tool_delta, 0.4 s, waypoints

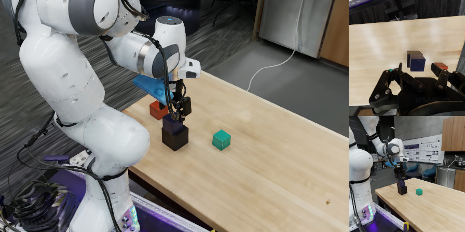R -8 829 987, 1 100 1, -69 0 72, 89. Camera 969, 0 64 76, 100 0 0

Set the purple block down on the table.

R491508543500502501499
